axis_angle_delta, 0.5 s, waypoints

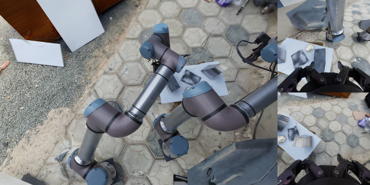R 330 -821 467, 26 0 -97, 38 -92 10, 88. L 411 -332 398, -45 -5 -89, -3 100 -4, 88. Camera 64 -19 1343, 30 -11 -95, -35 -94 0

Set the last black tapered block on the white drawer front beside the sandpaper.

right position: 0.0 0.0 0.0
left position: 0.3 1.4 2.3; rotation: -0.60 -0.76 0.27 0.3; gripper: 8.8
